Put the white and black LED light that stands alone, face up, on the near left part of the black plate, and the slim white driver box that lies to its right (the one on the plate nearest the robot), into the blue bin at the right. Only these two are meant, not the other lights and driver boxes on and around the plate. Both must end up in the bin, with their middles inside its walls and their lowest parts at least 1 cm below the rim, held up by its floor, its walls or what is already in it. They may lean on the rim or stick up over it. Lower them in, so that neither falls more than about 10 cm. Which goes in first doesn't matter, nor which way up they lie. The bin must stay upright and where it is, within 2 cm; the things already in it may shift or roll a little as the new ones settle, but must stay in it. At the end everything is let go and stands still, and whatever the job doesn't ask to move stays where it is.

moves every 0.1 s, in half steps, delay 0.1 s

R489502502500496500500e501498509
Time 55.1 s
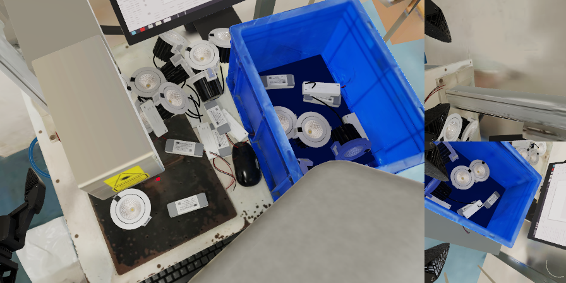C572 R595629329458582539566499575093e652586236 L396668292482528594598498520092e469657172

R454504505501484496500e501492534
R410510503500468494500e502484568
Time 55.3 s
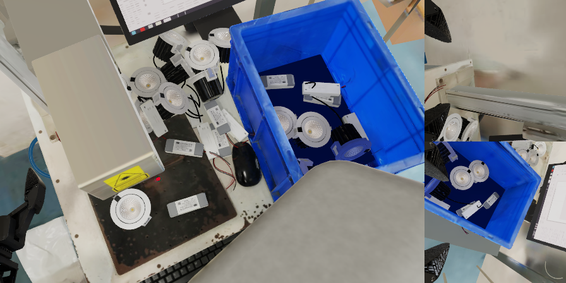C572 R591629330457582538563497577093e652586240 L396668292482528594598498520092e469657172

R367518493500452494500e497480596
R341528477500444494500e488480616
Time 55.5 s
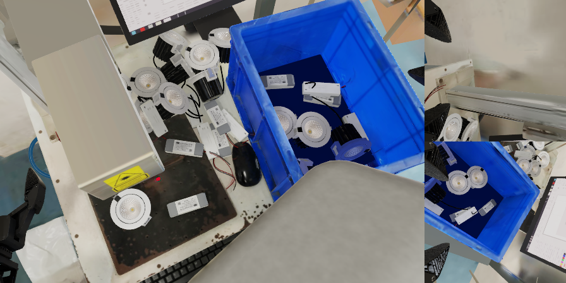C572 R578630330453583531549496587093e652584249 L396668292482528594598498520092e469657172

R328534454498438493500e475480629
R325538425496434494500e461484633
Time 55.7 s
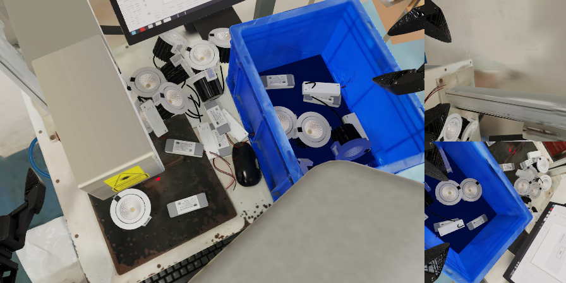C572 R565632328450583523535494594093e650582259 L396668292482528594598498520092e469657172

R336540406495434496500e450490627
R357536394494440498500e443496611
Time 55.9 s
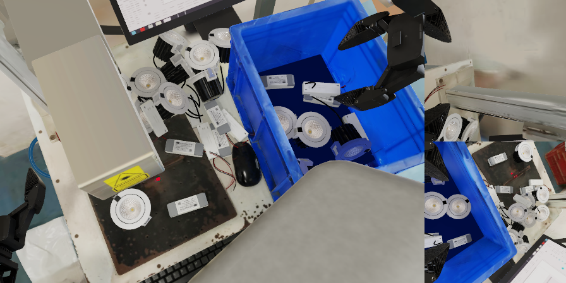C572 R542637317447585506505496600093e644581275 L396668292482528594598498520092e469657172

R387530398496448501500e445498591
R419520411495460502500e455500565
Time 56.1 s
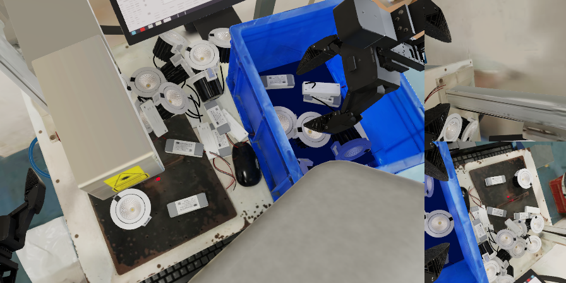C572 R529640307446584495486497599093e639580285 L396668292482528594598498520092e469657172

R456516443496476501500e470504538
R483506475498490499500e488502517
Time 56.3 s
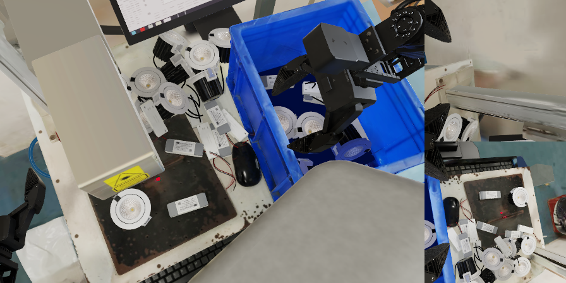C572 R524641300447584488477499597093e636580289 L396668292482528594598498520092e469657172

R498502495
hold
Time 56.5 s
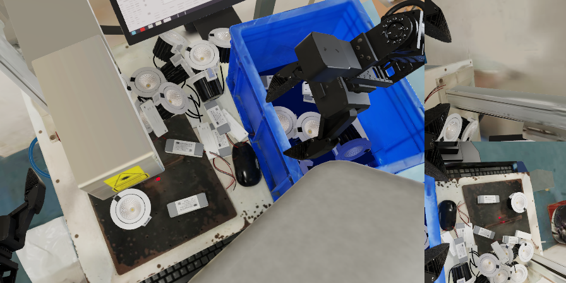C572 R524641300447584488476499597093e635581291 L396668292482528594598498520092e469657172

hold
hold
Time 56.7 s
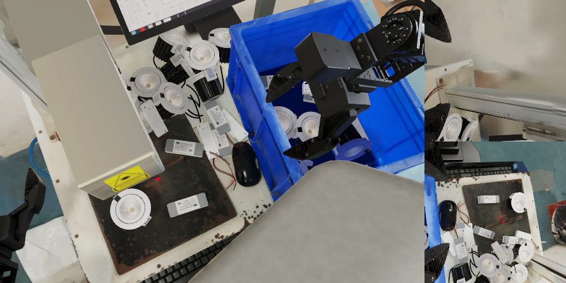C572 R524642300447584488476499597093e635581291 L396668292482528594598498520092e469657172

R494508500e496502507
R474528502e478508526
R451556500499498497500e453518550
